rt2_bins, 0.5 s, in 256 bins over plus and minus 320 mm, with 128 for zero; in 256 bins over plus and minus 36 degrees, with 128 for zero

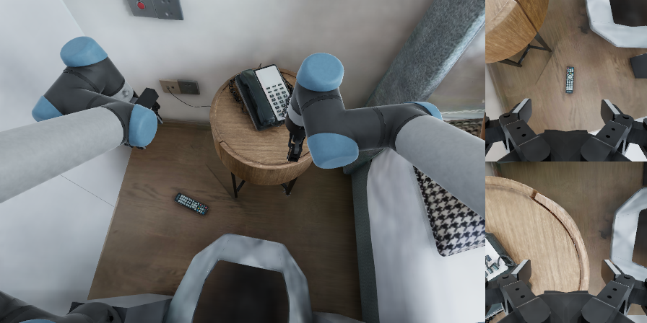R 515 -96 695, 5 0 -100, -100 8 -5, 85. L 520 311 665, -7 -20 -98, -95 30 1, 85. Camera 152 6 1343, 41 4 -91, 10 -100 0

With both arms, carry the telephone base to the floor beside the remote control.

0 182 114 114 143 136 81 0 128 128 128 128 128 128 0
